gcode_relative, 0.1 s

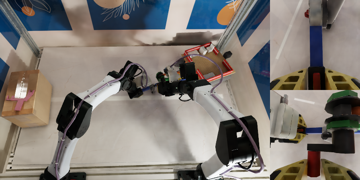R 395 -145 124, 38 57 -73, 40 -81 -43, 14. L 424 -46 42, 18 -48 -86, -93 -37 1, 18. Camera -37 -10 905, 48 -1 -88, -2 -100 0

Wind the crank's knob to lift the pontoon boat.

T1 G91 G1 X-1.4 Y3.5 Z1.3 A0.1 B0.0 C-0.2 S0.0
T2 G91 G1 X-0.6 Y1.9 Z-0.7 A0.4 B-0.1 C-0.7 S6.4
